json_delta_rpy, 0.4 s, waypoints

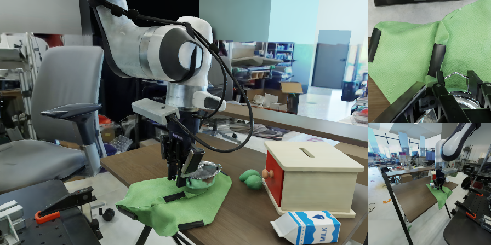R 537 99 39, -14 0 -99, 1 100 0, 36. Camera 254 -325 309, 56 78 -26, 81 -58 0

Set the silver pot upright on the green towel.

{"arm": {"position": {"x": 1.9, "y": -4.8, "z": -6.7}, "rotation": {"roll": 0.2, "pitch": 0.7, "yaw": 1.8}, "grip": 0.00}}
